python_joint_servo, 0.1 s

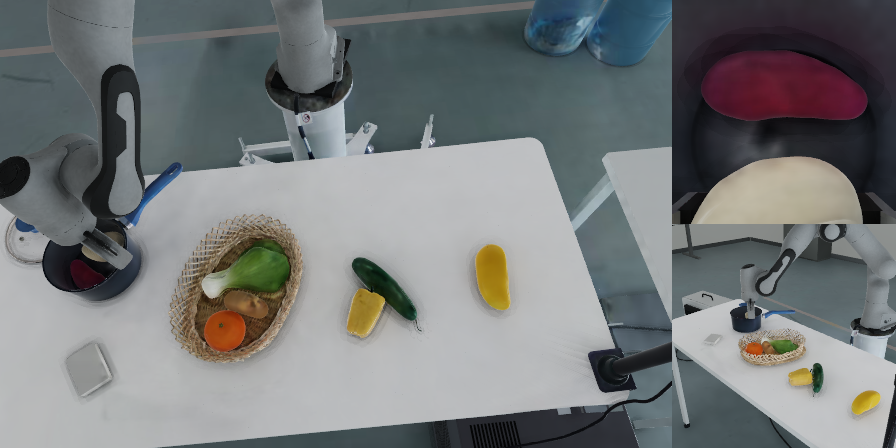R joints -23 43 0 -98 0 141 40, 614 -260 53, -1 0 -100, -30 -95 0, 71. Camera 836 356 895, -42 -16 -89, -26 96 -5
arm.servo_j([-0.400, 0.756, 0.000, -1.715, -0.004, 2.467, 0.690])
arm.gripper.move(0.071)

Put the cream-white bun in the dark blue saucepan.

arm.servo_j([-0.401, 0.756, 0.001, -1.715, -0.007, 2.467, 0.695])
arm.gripper.move(0.078)
